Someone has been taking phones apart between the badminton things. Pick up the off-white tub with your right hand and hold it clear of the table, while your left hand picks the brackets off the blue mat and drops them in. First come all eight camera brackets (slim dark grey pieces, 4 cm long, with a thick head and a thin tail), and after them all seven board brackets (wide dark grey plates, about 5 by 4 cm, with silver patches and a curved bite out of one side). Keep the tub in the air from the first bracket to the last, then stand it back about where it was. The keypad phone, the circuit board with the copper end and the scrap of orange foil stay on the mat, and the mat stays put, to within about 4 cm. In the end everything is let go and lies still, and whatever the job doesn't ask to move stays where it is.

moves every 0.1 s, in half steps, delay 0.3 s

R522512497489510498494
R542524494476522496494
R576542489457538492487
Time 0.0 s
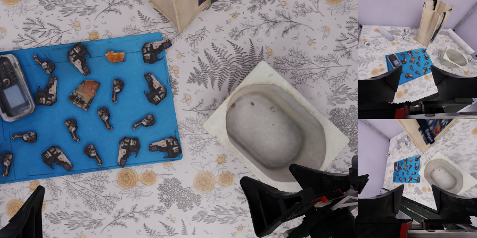C590 R532654231457548577584553514083 L444648229526527593596483478083

R601548482444552491491
R617546478437560488484
R619552470433562489490
R608574468430560488486
R592586466431558490492
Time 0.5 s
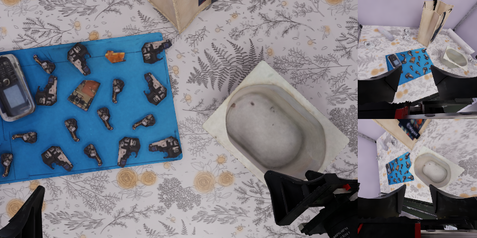C590 R543660230473563573586550489068 L444648229526527593596483478083

R556584473445546493493
R532576484460536493500
R517546489480522494500
R515528490490516495500
R511510495497510495500
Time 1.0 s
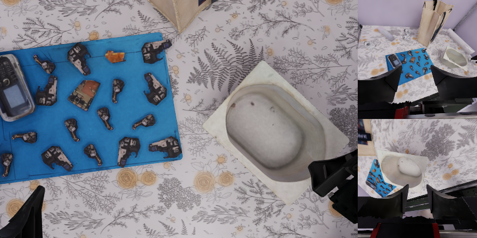C590 R560676228499589545576530442053 L444648229526527593596483478083

R511502498499508496500
R512502497498506494500
R512502497498504494500
R511502495498504494500
R511502495498504494500
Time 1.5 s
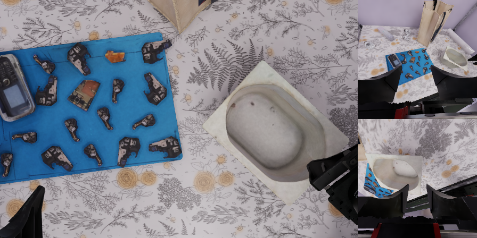C590 R561680227502592539572526436052 L444648229526527593596483478083

R509502496498504494500
R512502497498504494500
R512502497498504494500
R511502495498504494500
R509502496498504494500
R509524499503504493500
R507546500507506493500
R502578506505504492494
R494590516505504492494
R491572530507504493483
R490556533508504495486
R496524531511504495460
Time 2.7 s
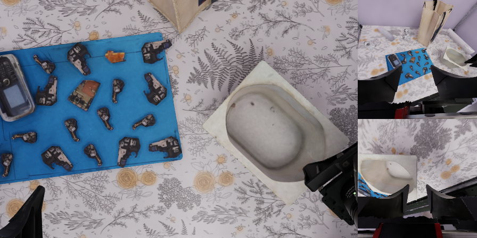C590 R561689225504593537572523434049 L444648229526527593596483478083

R499506524512504497466
R504498517507504496477
R504500509504502495489
R505500508504502495489
R505500508504502495489
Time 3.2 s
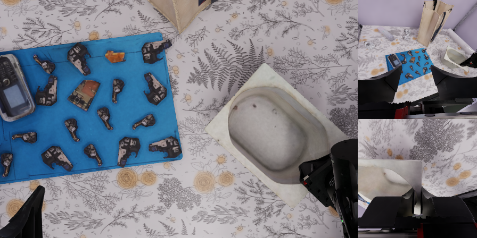C590 R559698227505592538572523434011 L444648229526527593596483478083

R505500508504502495490
R505500508504502495490
R505500508504502495490
R504500507504502495490
R504500507
R505500504
R504500502
R504500502
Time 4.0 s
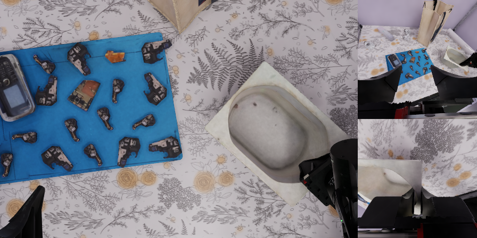C590 R559698228505592539572524434011 L444648229526527593596483478083

R504500502
R504502502
R504500502
R504500502
R503500501
R506502501
R504502499
R504476499 L523518509494512509494
R504452499 L544536519486524519494
R505422497 L578564535476542532487
R504394495 L606582545468558542491
R512402464502494503490 L625582550468570547484
R521422426501488504490 L631564551473576544490
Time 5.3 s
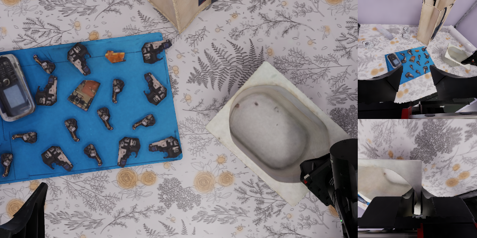C590 R560697228507592539572522434011 L447651230528533590596486476077

R532456388498482504490 L633544554479578538484
R536476372494476506490 L634540556480578535490
R528500382491476504490 L642506567487578532485
R519512394486476504490 L646484574491578530491
R504512428486480504490 L606558541480574535490
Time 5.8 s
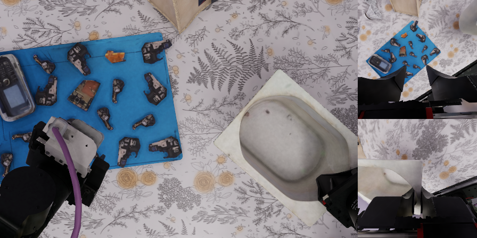C590 R564681220504589546574528439011 L469676241541572556579503439051

R495506456489484505490 L560644504467570541495
R493504474489488505490 L511678469464554540500
R491502482492490505490 L495656463471542533500
R490500485494492506490 L498574475487528513500
R491500487494494506490 L508514487498520501500
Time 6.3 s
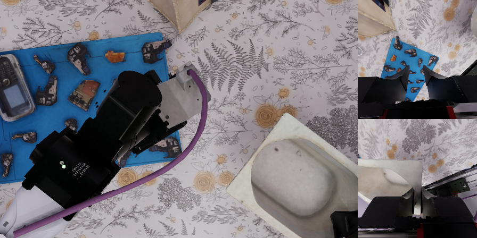C590 R568682209502590544578526443011 L489689252541586530550506414039

R491500487496496505490 L514492496502512496500
R492500488496496505490 L514492496502510496500
R491498489497496507490 L512492497499508496500
R491498489495496508490 L511492495499508496500
R490498488495496508490 L511492495499506496500
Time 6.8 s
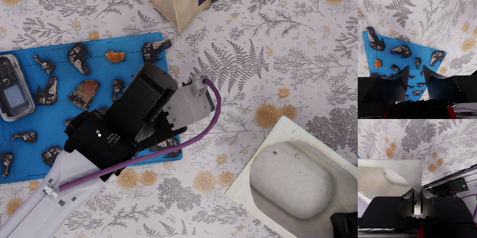C590 R568682209502590543579525444011 L487704249533593516539502408039

R490498488497496507490 L509492496499506496500
R492498488496496505490 L509492496499506496500
R492498488496496505490 L509492496499506496500
R492498488497496507490 L509492496499504496500
R490498488497496507490 L509492496
R490498488497496507490 L509492496
R491498489497496507490 L509492496
R491498489497496507490 L509492496
R491498489497496507490 L509492496
R490498488497496507490 L508492497
R491498489497496507490 L506492498
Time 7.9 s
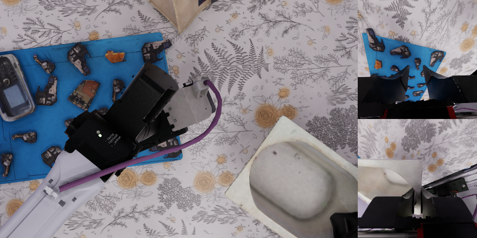C590 R568682208502590543579525444011 L487704248534593516538502407039

R491498489497496507490 L504494499
R491498489497496507490 L504492502
R491498489497496507490 L502492503
R491498489497496507490 L502494503
R491498489497496507490 L502494503
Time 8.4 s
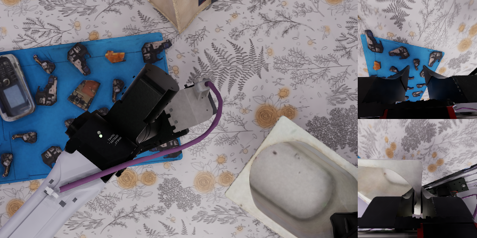C590 R568682208502590543579525444011 L488704248535592515537501407039

R491498489497496507490 L502494503
R492498488496496505490 L502492503
R492498488496496505490 L502494503
R495498492 L502494503
R497498495 L502494503
R498498497 L502494503
R498496497 L502494503
R498496497 L502494503
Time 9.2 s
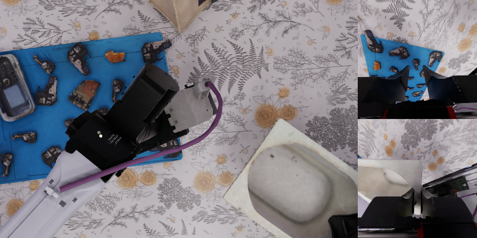C590 R567683207500591542579526444011 L488704248535592515537501407039

R498496497 L502494503
R498496497 L502494503
R498496497 L502494503
R498496497 L501494502
R498496497 L501494502
R497496499 L501494502
R498496501 L501494502
R498496501 L501494502
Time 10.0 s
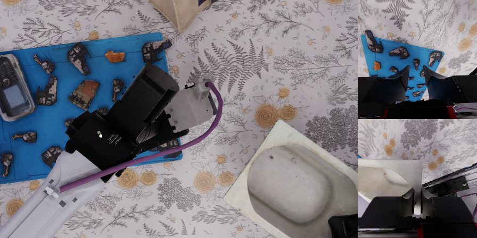C590 R567683207499591541579526444011 L488704248535592515537501407039

R498496501 L501494502
R498496501 L499514503502502506500
R499496503 L496534505502504513500
R499496503 L495546503500504514500
R499496503 L491556501496502517500
R499496503 L484566498492498517500
R499496503 L482566495489498517500
R499496503 L485556495491498515461
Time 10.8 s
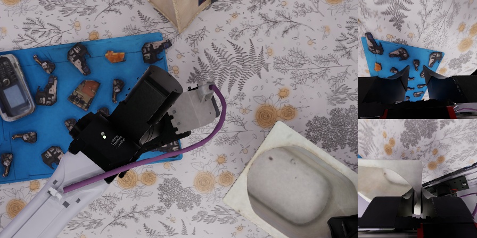C590 R567683207499591541579526444011 L489706248534593515534502406039

R499496503 L486544497493498512461
R499496503 L487534499495498510475
R499496503 L487530499497498509484
R499496503 L487530499497498509484
R499496503 L487530499497498509484
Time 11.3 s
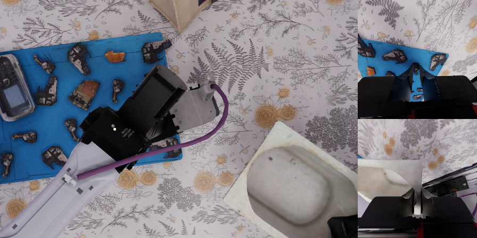C590 R567683207499591541579526445011 L488711247530595512534501406016

R499496503 L487530499497498509490
R499496503 L487530499497498509490
R499496503 L488530500497498509490
R499496503 L490530499495498508490
R499496503 L489528498497498507490
R499496503 L489528498497498507490
L489528498497498507490
L489528498497498507490
L491528497497498507490
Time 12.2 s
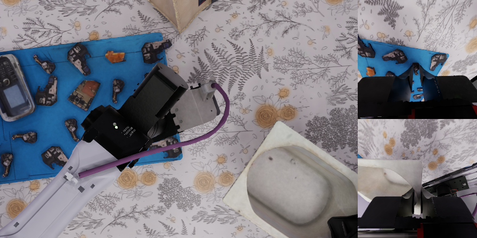C590 R567682207499591541579526445011 L488711247529595511534500406016

L490528499497498507490
L489528498497498507490
L489528498497498507490
L492490498499496503490
L492452498499494498490
L492392498500492493490
L492334498501488487490
L496288493504486481490
L494264487504484476490
L505274468497480473490
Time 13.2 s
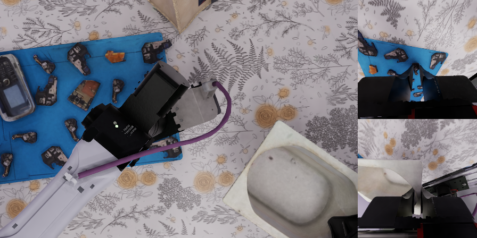C590 R567682207499591541579526445011 L488707248528595511534500406016

L518298450488478474490
L558346424479472471490
L594378406474468464490
L636438390469466463490
L658478390465462461490
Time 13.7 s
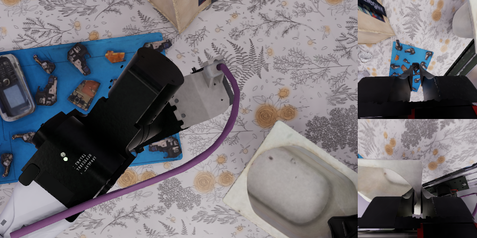C590 R567682207499591541579526445011 L494661251544586525544503410016

L668504407467458460490
L677508428473452455490
L665534445477452465490
L651560454476454475490
L602586477478464493490
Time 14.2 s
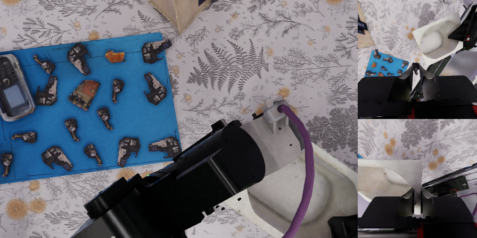C590 R567682207499591541579526445011 L520655232557580520553483417016

L559596495482472505490
L523552509489480505518
L505506516494484499518
L481448519502480489516
L461404528507472481500
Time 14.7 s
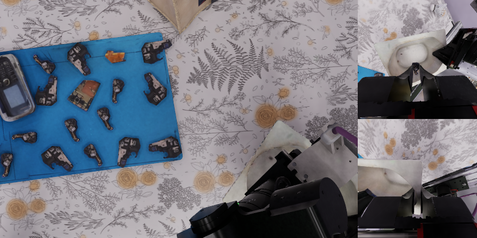C590 R567682207499591541579526445011 L543671222557580520565471430017

L403408549507458486500
L349414565507446488500
L307450578502440496500
L303482586501438502500
L309514581497440507500
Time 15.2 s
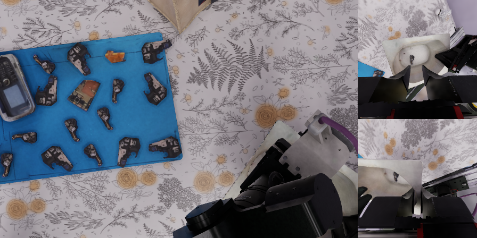C590 R567682207499591541579526445011 L538668225555579526572470437033

L315534575495442510500
L316542570494444513500
L312540567496444512500
L324560560495442515500
L336584552493442519500
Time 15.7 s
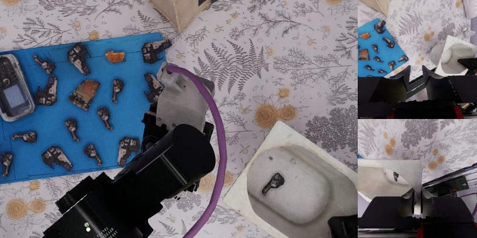C590 R567682207499591541579526445011 L497670242535584542592476470033

L376624538488446522500
L410654527486448523500
L450650518487456520500
L472638511488462518500
L483576511497472509500
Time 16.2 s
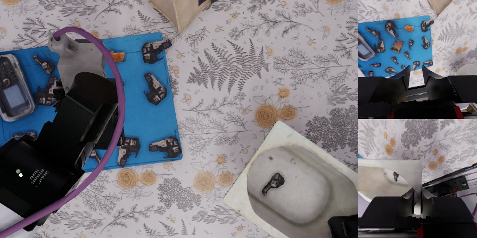C590 R567682207499591541579526445011 L470684251512589543599487501033

L489530512505480504500
L490502507507486500500
L488498500506490501500
L487500494504492502500
L486500493502492503500
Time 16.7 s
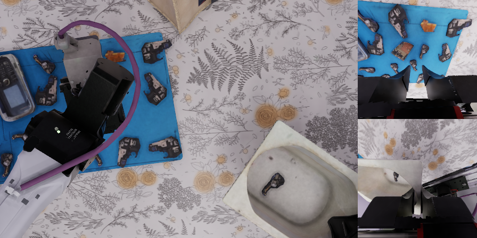C590 R567682207499591541579526445011 L466705253497593537599497516033

L487500492501492502500
L486500490501492502500
L486500490501494502500
L486500490501494502500
L486500490501494502500
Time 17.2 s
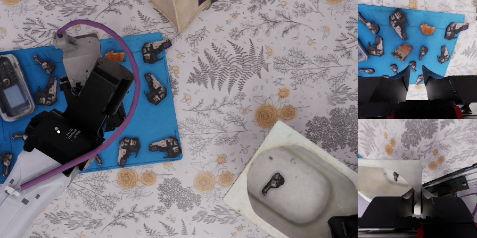C590 R567682207499591541579526445011 L467705254497592538598496517033

L486500490501494502500
L486500490501494502500
L477508479495496508500
L468514469487500513500
L467524467485500514500
L465534465482498516500
L468540469482498516500
L469542468482498516500
L469538470484498515500
L470534472485498514500
L473516477490498511466
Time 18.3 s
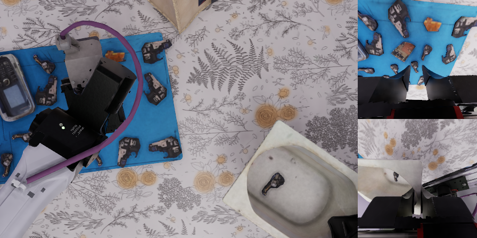C590 R567682207499591541579526445011 L465708252494594533599500517033

L475506480494498509466
L472506480495498510478
L472506480495498510484
L472506480495498510484
L472506480495498510484
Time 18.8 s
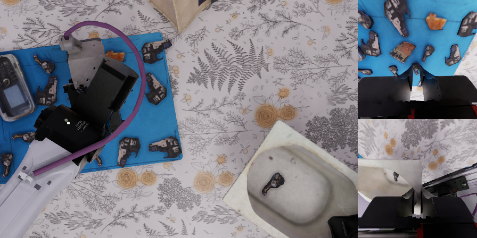C590 R567682207499591541579526445011 L465711251493595531599501517017

L472506480495498510490
L472506480495498510490
L474506479495498510490
L476506482495498510490
L479506483494500509490
L481506481494500509490
L481506481494500509490
L481506481494500509490
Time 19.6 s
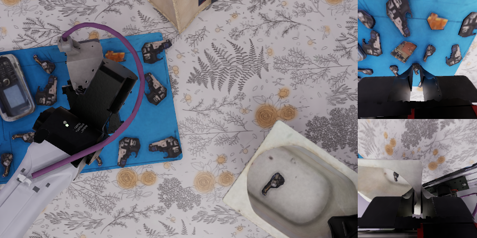C590 R567682207499591541579526445011 L465711251493594532598502517017

L482506483493500507490
L482506483493500507490
L484506482493500507490
L484506482493500507490
L484506482493500507490
L484506482493500507490
L484506482493500507490
L484506482493500507490
L484506482493500507490
L486506483493500507490
L487506484493500507490
L490506485493500504490
L491506487493500504490
L494506487493500504490
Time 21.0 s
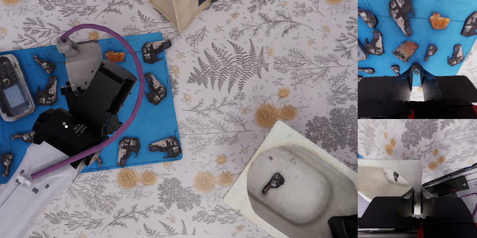C590 R567682207499591541579526445011 L464711251491594532598503517017

L494506487492500503490
L494506487492500503490
L494506487494500502490
L494506487494500502490
L494506487494500502490
L495506489494500502490
L495506489494500502490
L497506488494500502490
L497506488494500502490
L497506488494500502490
L497470488496502498490
L498432489498504494490
L500376493504508488490
L518322517519510474490
L552280540531514460490
L576264544538516452490
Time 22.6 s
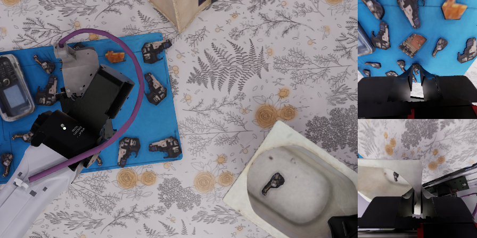C590 R567682207499591541579526445011 L459709245485596525598511516017

L611288521533522448490
L636316497527526449490
L677356478521530448490
L704380469520530446490
L721412468519526445490
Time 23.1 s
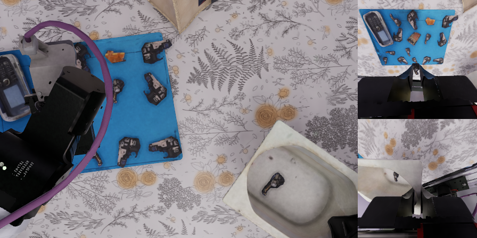C590 R567682207499591541579526445011 L462676245496594535600500510017

L729436470514522445490
L734446471513520444490
L745440476516518440490
L752430477517516434490
L757422476517518431490
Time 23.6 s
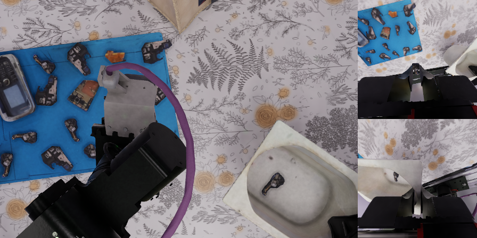C590 R567682207499591541579526445011 L489665234515592537599489488017

L739450478511514440490
L721482480506512451490
L668510491500506464490
L626524499498502475490
R491498504 L591496508499498472517
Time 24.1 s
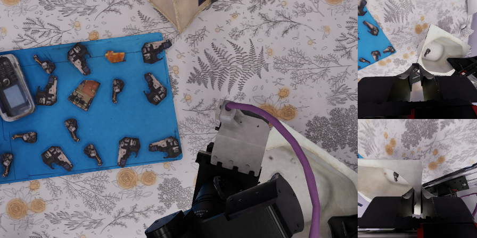C590 R567682207499591541579526445011 L523666225531588536594478474017

R492498505503500505490 L576470510500498471517
R497498507 L553418518506496462516
R500498507 L528386525510496460500
R503500505 L483378551513492461500
R503500505 L440366577515488464500
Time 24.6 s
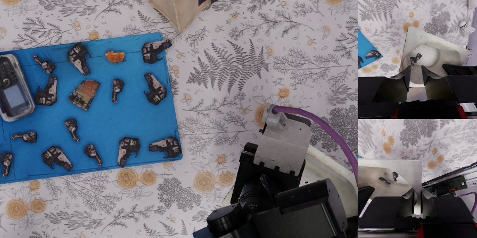C590 R567683206498592540580525446011 L535675224531589534594477473031

R505500504 L399380604514486470500
R508502502501506497490 L371414617512486482500
R512504497498506494490 L361458619509488496500
R511504498498506494490 L386470610510494493500
R511504498498504494490 L402468602512500490500
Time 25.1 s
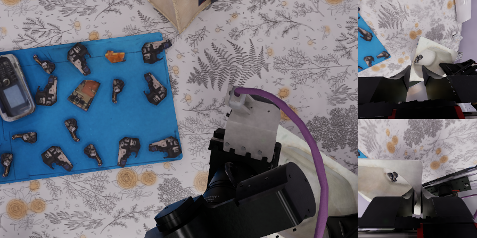C590 R565682207495591541580528447011 L517664236531586540595474481032

R512504497498506494490 L406464602516502487500
R511504498498504494490 L410484604516500487500
R511504498498504494490 L416508605515500490500
R511504498498504494490 L446554593514500493505
R511504498498504494490 L476584587516502492505
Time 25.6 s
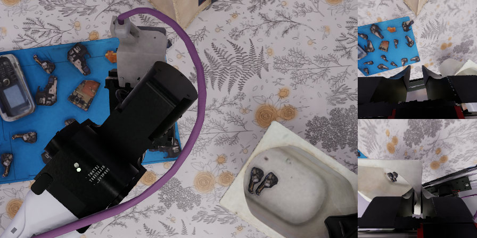C590 R565682207496591541579528446011 L484670254512591538599489494032

R511504498498504494490 L513614578516502492500
R511504498498504494490 L536630577519502492500
R511504498498504494490 L550614577522500490500
R511504498498504494490 L555588577525498486500
R511504498499504496490 L561532579530500480500
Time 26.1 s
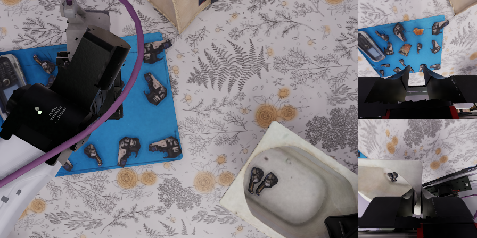C590 R565682207496591541579528446011 L467690257499596530600501498037

R509504496 L566494579533500474500
R508504497 L566476572531500475500
R507504496 L561474565529500474500
R507504496 L560474559525500476500
R507504496 L559474557524502475500
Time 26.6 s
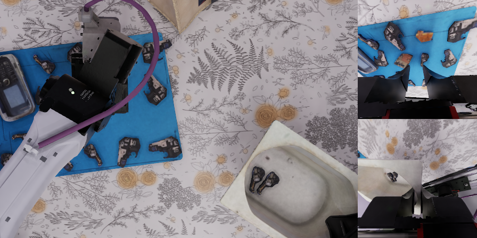C590 R566682207496591541579528446011 L466708259493596528600508499037

R507504496 L559474557524502475500
R507504496 L559474557524502475500
R508504497 L559474557524500475500
R507504496 L559476554524500475500
R507504496 L558476556524500475500
R507504496 L558476556524502475500
R507504496 L558474556522502476500
R507504496 L558474556522502476500
R507504496 L557474554522500476500
R507504496 L559474554522500476500
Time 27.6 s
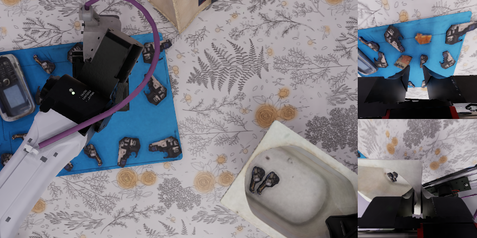C590 R566682207496591542579528446011 L466708260493595529600507499037

R507504496 L500500500500500500500
R507504496
R508504497 L504500502
R508504497 L522490524510500489500
R507504496 L538484540515500483500
R507504496 L541484545517500482500
R507504496 L544484545519500481500
R507504496 L543484548519500481500
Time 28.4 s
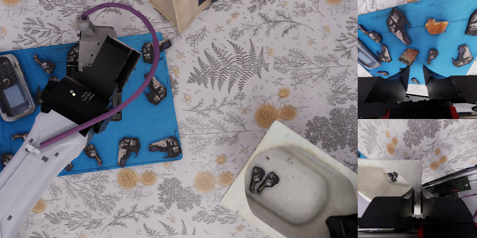C590 R566682207496591542579528446011 L461710254485596522599515498037

R507504496 L545484547519500481500
R507504496 L543484548519500481500
R507504496 L545484547519500481500
R507504496 L544484550520500480500
R507504496 L546484549519500478500
R508504497 L544484550519500478500
R507504496 L546484549519500478500
R507504496 L548484548519500478500
R507504496 L548484548519502478500
R507504496 L548484548519500478500
R507504496 L548484548519500478500
R507504496 L548484548519500478500
R507504496 L546484549519500478500
R507504496 L546484549519500478500
R507504496 L546484549519500478500
R508504497 L548484548519500478500
R508504497 L547484546517500479500
R507504496 L544484545519500481500
R507504496 L538484544517500482500
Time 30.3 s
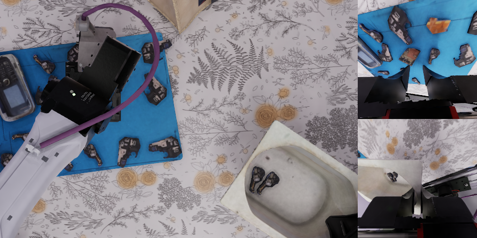C590 R566682207496591542579528446011 L461710254485596522599516498037

R507504496 L537484543517500482500
R507504496 L537484543515500483500
R507506496 L538484540515500483500
R507504496 L536484541516500485500
R508504497 L536484541516500485500
